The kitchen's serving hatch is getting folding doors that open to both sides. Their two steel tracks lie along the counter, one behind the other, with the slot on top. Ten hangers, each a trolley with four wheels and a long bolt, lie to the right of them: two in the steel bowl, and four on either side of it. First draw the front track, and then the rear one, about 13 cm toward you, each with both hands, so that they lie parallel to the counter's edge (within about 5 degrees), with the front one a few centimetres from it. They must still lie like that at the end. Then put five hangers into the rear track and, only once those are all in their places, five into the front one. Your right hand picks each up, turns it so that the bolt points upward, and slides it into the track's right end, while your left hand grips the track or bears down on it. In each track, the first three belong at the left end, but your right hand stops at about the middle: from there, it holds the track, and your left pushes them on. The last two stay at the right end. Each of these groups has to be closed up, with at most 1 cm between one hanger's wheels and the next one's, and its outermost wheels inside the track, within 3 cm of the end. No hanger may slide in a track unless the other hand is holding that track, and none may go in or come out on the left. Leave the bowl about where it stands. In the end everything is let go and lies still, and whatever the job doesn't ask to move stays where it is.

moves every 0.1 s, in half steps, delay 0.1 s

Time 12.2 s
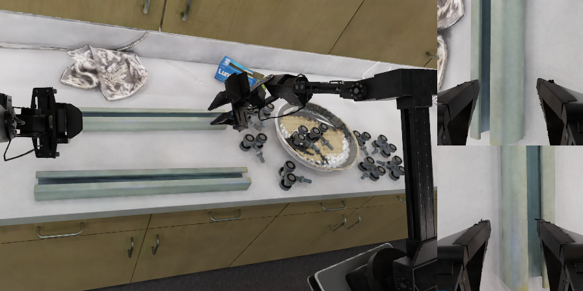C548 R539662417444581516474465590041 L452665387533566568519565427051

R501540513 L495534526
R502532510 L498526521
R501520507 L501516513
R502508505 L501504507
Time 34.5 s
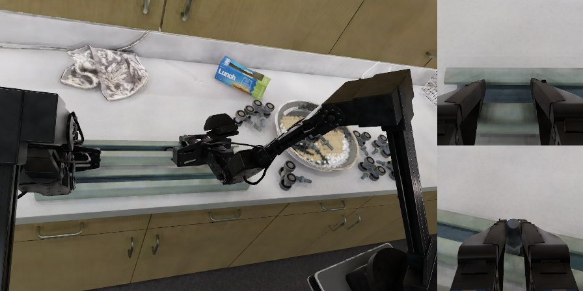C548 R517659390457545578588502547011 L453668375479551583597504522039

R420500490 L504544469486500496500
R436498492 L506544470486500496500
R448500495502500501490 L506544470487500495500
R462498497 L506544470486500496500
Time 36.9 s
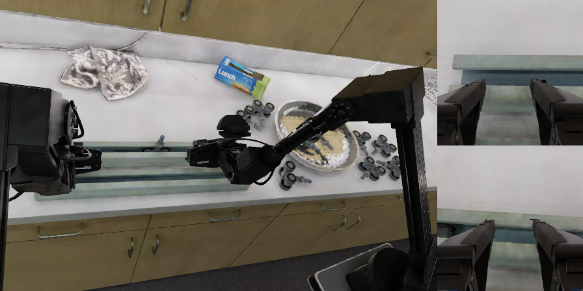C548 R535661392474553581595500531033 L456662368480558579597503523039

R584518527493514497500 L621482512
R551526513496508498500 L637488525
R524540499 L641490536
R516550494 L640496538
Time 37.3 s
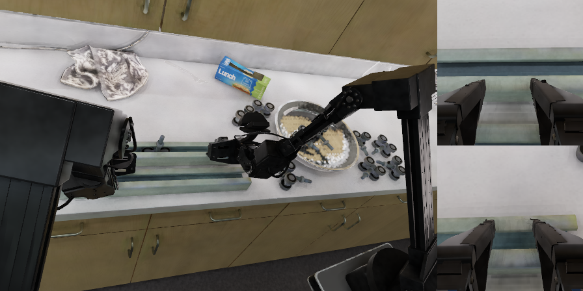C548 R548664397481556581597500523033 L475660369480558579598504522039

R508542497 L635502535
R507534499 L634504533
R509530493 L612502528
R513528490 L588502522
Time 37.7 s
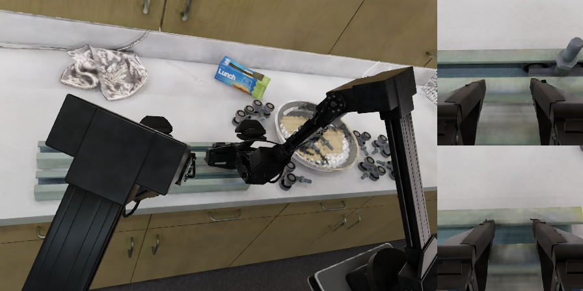C548 R548669398480554582597500523033 L499661375480557579598505522039

R514528487493502497500 L548498516
R516528487493502497500 L518498510
R515528485493502497500 L504496506
R515528485491502496500 L502496505
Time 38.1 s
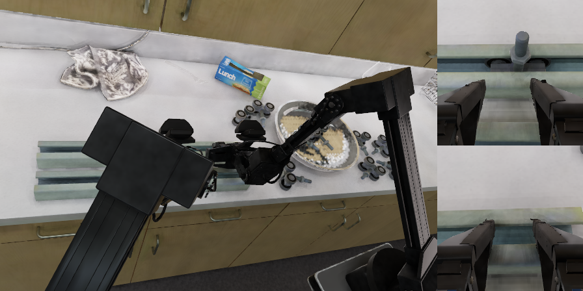C548 R548669398480553583597500523033 L507661376480558579597504522039

R516528483491502496500 L504494506
R516528483491502496500 L501494507
R515528485491502496500 L502496505
R516528483491502496500
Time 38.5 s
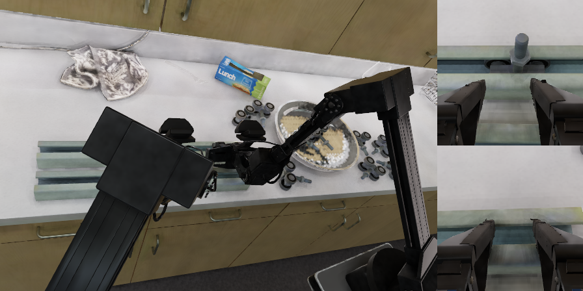C548 R548669398480553583597500523033 L507661377479557579597503523039

R516528483491502496500
R517528485491502496500
R516528483491502496500
R518528484491502496500
R517528485491502496500
R516528483491502496500
R516528483491502496500 L501500509
R516528483491502496500 L500504515
R515528485491502496500 L496514529
R518528484491502496500 L494518541498496499500
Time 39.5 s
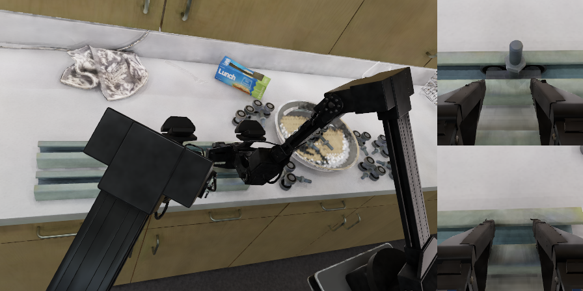C548 R548669398480553583597500523033 L508661379480557580598504522039

R516528483491502496500 L487520542
R515528485491502496500 L484518537
R517528485491502496500 L473512519
R517528485491502496500 L464508504
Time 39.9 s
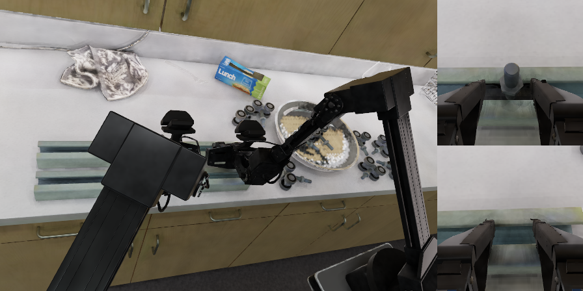C548 R548669398480553583597500523033 L506664385479557579597505523039

R515528485491502496500 L448502495
R516528483491502496500 L432506482
R516528483491502496500 L412502478
R516528483491502496500 L400492480
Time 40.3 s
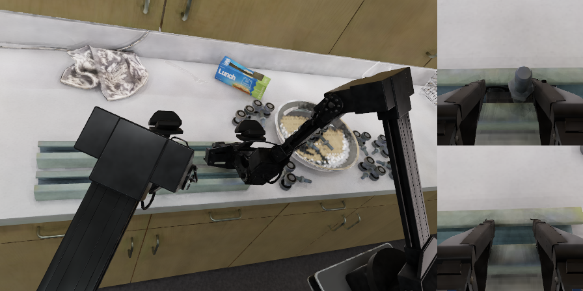C548 R548669398480553583597500523033 L500666384480557579598504522039

R516528483491500496500 L399490477
R517528485491502496500 L403488478
R516528483491502496500 L408488476
R516528483491502496500 L407486478
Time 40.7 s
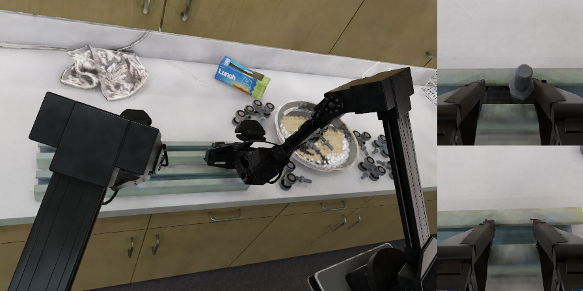C548 R548669398480553583597500523033 L484666381480558579597504522040

R516528483491502496500 L406488476
R517528485491502496500 L406488476
R516528483491502496500 L402488474502498501500
R517528485491502496500 L404488475
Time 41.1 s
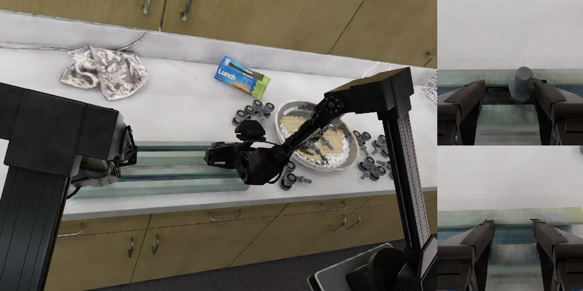C548 R548669398480553583597500523033 L470666378480558579597504522040

R517528485491502496500 L409490474
R515528485491502496500 L413490474
R515528485491502496500 L429488479
R515528485491502496500 L441490480501498498500
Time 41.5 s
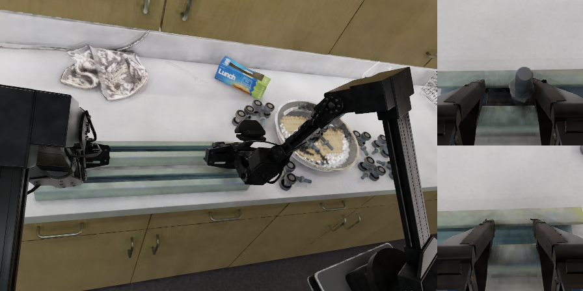C548 R548669398480553583597500523033 L456666375480557580598504521040

R516528483491500496500 L461490486
R515528485491502496500 L471490488
R515528485491502496500 L482488490
R516528483491502496500 L487490490
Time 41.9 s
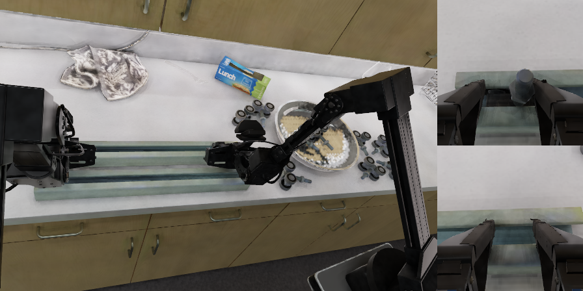C548 R548669399480553583597500523033 L451666373481557580598504521040

R516524483491502496500 L498488488
R516520483491502496500 L508484486
R516502483491502496500 L517478475
R518484484491502496500 L524474463
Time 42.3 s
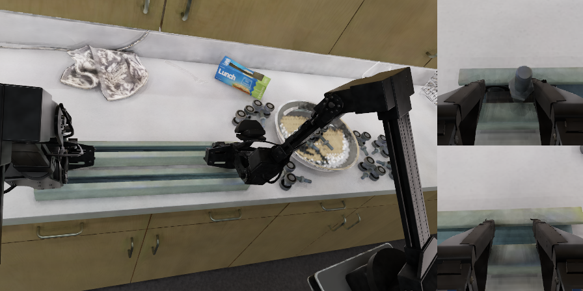C548 R548669398480553582597501523033 L451665372480557579598504522040

R516460487494496493500 L526472459
R512440497499492491500 L518472458
R513420516511472479500 L511478470
R520412535521454465500 L506484481
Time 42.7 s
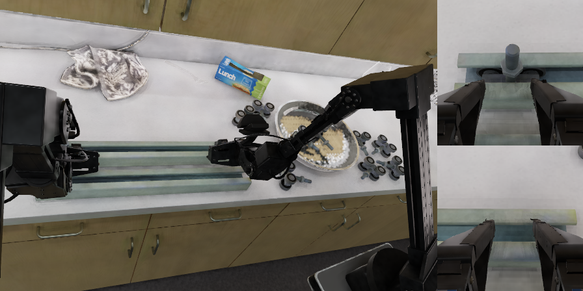C548 R548663397479556580596496528033 L454662366480557580597503522040

R536416548532436450531 L505490487
R545422552539426438531 L505492493
R557428555544424432519 L505492493
R564440549546424428500 L503494493
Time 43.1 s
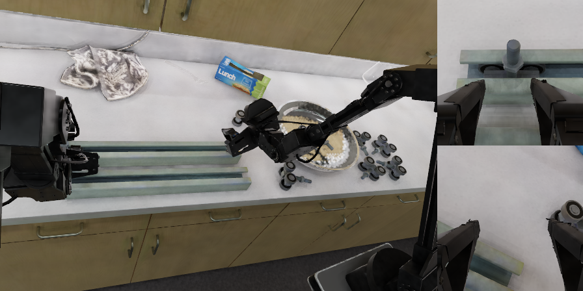C548 R553650405464549579571459558062 L454661365480557580597504522040

R572452546549426425500 L504494495
R579460544550428423500 L501496498
R588466544552430424500
R596472540551432421500
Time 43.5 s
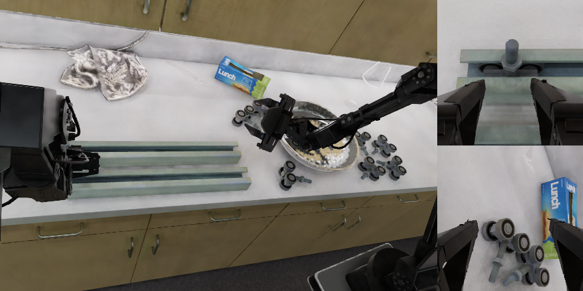C548 R565643413450547573512420559064 L454661364480557580597503522040

R603486533549432421500
R608494528549434419500
R617506521548432418500
R620518514543432418500
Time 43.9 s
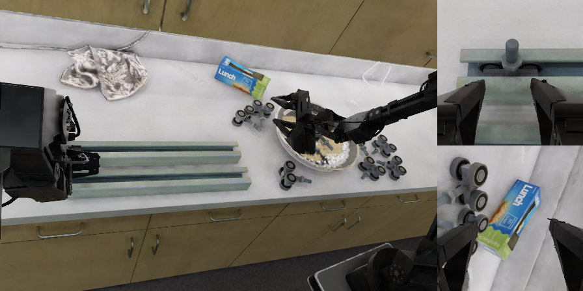C548 R582641419444551565450416523064 L454661364480557580597503522040

R624532505539430419500
R628540500535430417500
R631544492532428418500
R631548488531426417500
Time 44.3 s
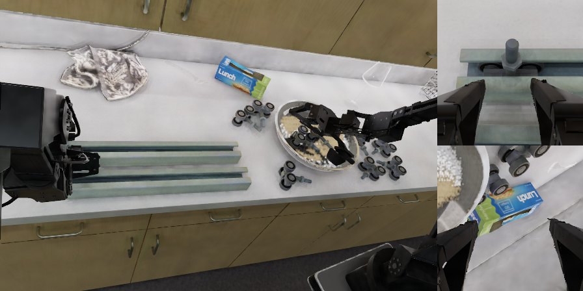C548 R603645421446564555416452473064 L454661364480557580597503522040

R634548485528424418500
R633548484523422419500
R625544486519422423500
R620538488518424427500
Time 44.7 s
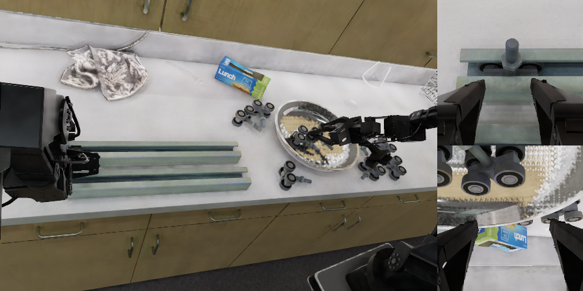C548 R624652418458579544429501430064 L454661364480557580597503523040

R593528491510442446500
R567518496507460462500
R538508498504480480500
R520504500502492490500
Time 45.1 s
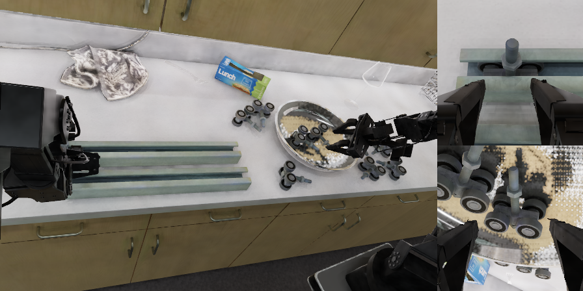C548 R637657417469587537460523412064 L454661364480557580597503523040

R513500501
R510500502
R510498502
R510498502
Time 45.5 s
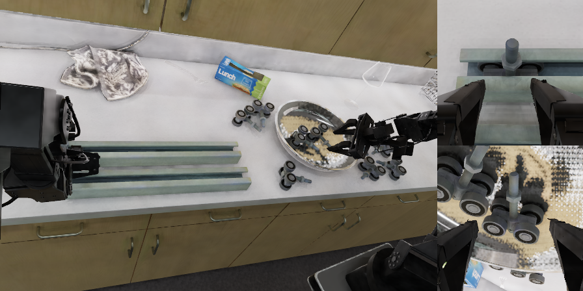C548 R638658416470588537463524411064 L454661364480557580597503523040

R507498503
R508500501
R504500500
hold
hold
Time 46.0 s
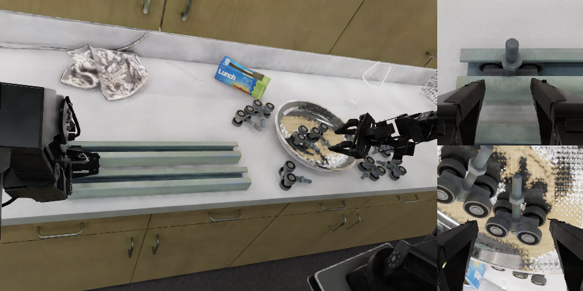C548 R639657417471588537462525411064 L454661364480557580597503523040

hold
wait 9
R496512505497500501460
R494524508495500502460
R489544517490502502469
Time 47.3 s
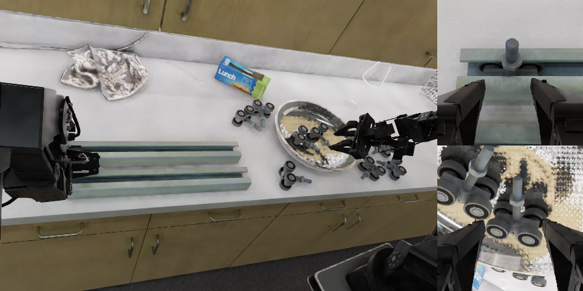C548 R640659417471588537462525411041 L454661364480557580597503523040

R480556522486502503488
R473562523486500503500
R473562523487498501500
R478552521491498501500
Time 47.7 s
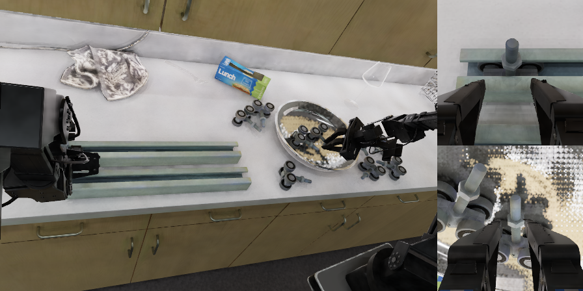C548 R638667420470590531460518410020 L454661364480557580597503523040

R481544518
R484530513
R490518509
R494506508
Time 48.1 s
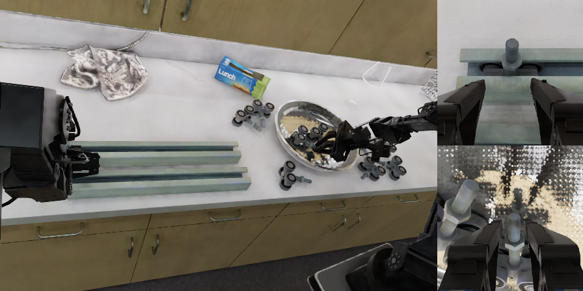C548 R635676422470591527461514409020 L454661364480557580597503523040

R495500507
R495498507
R494498504
R493498506
R495500502
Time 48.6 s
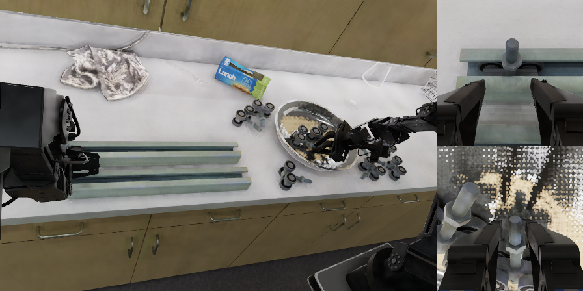C548 R635676423470591527461514409020 L454661364480557580597503523040

R497500503
R499498502
hold
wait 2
R498500499500500500479
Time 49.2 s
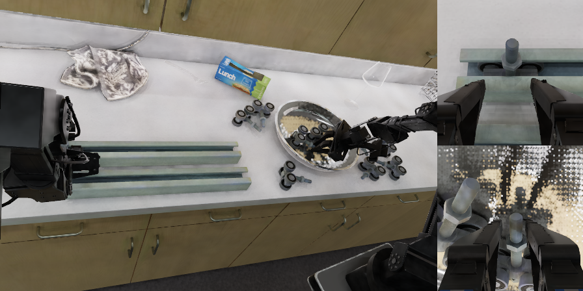C548 R634676423470591527461514409020 L454661364480557580597503523040

R501500498500502500479
R500500500500500500490
R499502497500500500489
R499500497500500500489
R500496500
R500492500
R501474498 L501502503
R500456500 L500502504
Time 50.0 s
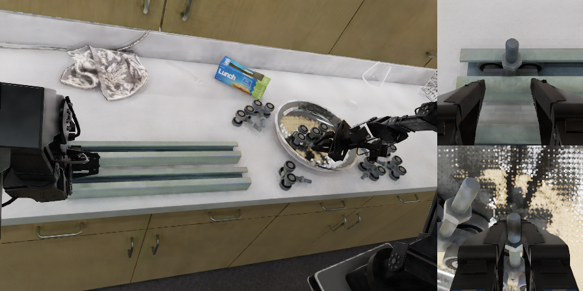C548 R634676423470591528461514409011 L454661364480557580597503523040

R490424498500506506490 L497502518500498500500
R480396502500514511490 L492506529
R445374496495534526490 L491514537
R415370486489550541490 L493528536
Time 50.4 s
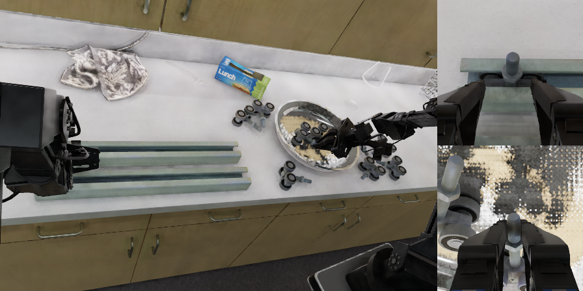C548 R631668420467591526454508412011 L454660368479556580597503524040

R384378471478564558490 L494538524
R370386463472572566490 L495544511
R372398459463576571490 L497548501
R381406458459578572490 L497550497
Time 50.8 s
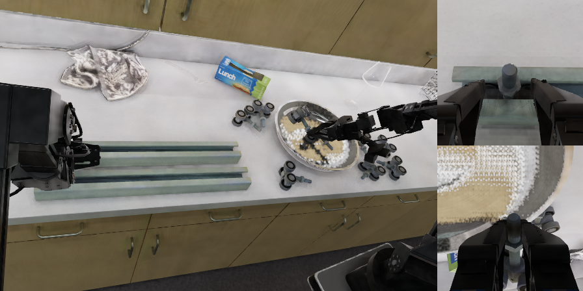C548 R613652414449581528425474439011 L453664371479557580597503523040

R392422459454576574490 L497548497
R401430462451574575490 L498548495
R414440468447572573490 L500548489
R421446471445572574490 L501550483493498497500
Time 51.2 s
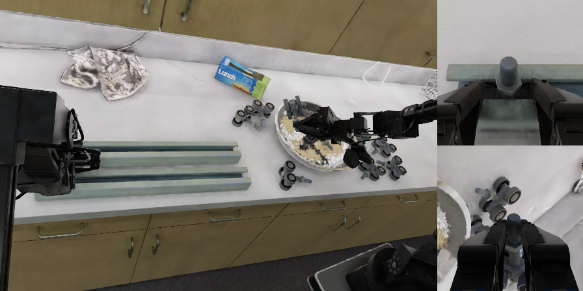C548 R594642406432565534429430491011 L453668373479554582597503523040

R433452478443570574490 L502548479490498498500
R441460481440570575490 L503548477490498498500
R452470486438568574490 L503546477491498496500
R459476489438566574490 L504546476489498495500
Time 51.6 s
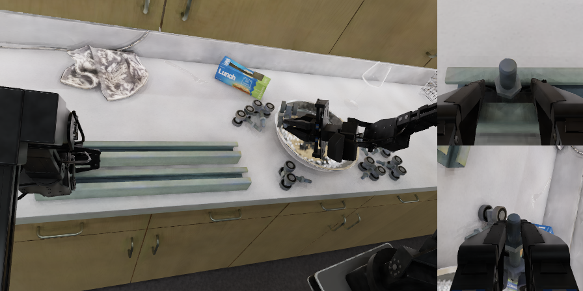C548 R583637401425548544473415546011 L453668374478552582597504523040

R473486497438568574490 L501546477488498497500
R480496502440568575490 L504546476488498497500
R491516511440568575490 L502546475489498495500
R497534516438570576490 L504546476489500495500
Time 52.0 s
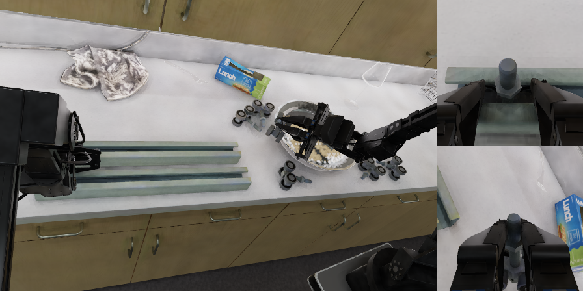C548 R578636400428536559532441574011 L453668374478552582597504524040

R506554526445564568490 L504546476489500495500
R511566535454558563490 L502548475488498497500
R506568533471542544490 L502546475488498497500
R502564527486526527490 L504548476488498497500
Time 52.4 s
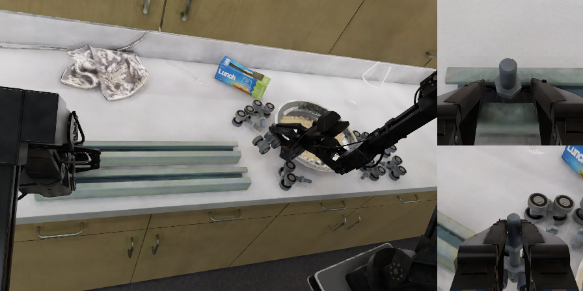C548 R578646404440533573574488566011 L453668374478552583597503523040

R494552515496512514490 L503548473486498496500
R489546506501506507490 L502546475488500497500
R490526502 L504548476488500497500
R493514501 L503548473486500496500
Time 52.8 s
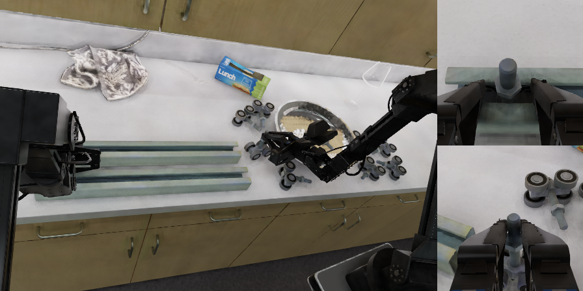C548 R577656406444533576580497560011 L453668374478552583597504524040

R494504504 L502546475487498495500
R498498504 L503548473487498495500
R499496502 L502548475488498497500
R498494504 L502546475489498495500
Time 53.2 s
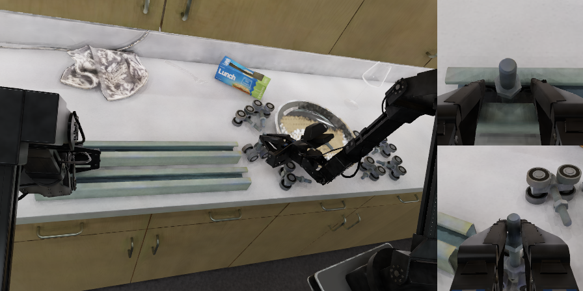C548 R577658406444532576580497560011 L453668374478552583597504524040

R499496502 L502548475488500497500
R497494501 L500546474487498495500
R498494504 L502548475487498495500
L503548473487498495500
L503548473488498497500
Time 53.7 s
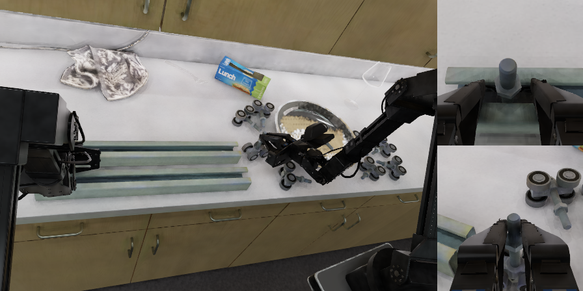C548 R577657407444531577580497560011 L453668374478552583597504523040

L502546475488498497500
L503548473488500497500
R490502498 L504546476489500495500
R483502495 L502546475489498495500
R468500493 L504546476487498495500
